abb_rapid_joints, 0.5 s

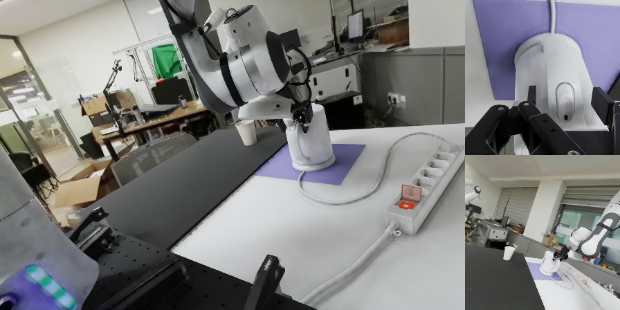R joints -30 38 9 -125 -50 190 29, 620 -111 155, 47 4 -88, 2 100 5, 62. Camera 5 -420 382, 69 64 -35, 57 -77 -28
MoveAbsJ [-29.9,37.8,9.3,-124.6,-49.7,190.3,28.9], vmax, fine, tool0;
g_MoveTo 62.1;

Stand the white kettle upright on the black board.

MoveAbsJ [-27.4,39.6,7.3,-122.4,-48.7,190.9,29.3], vmax, fine, tool0;
g_MoveTo 61.7;
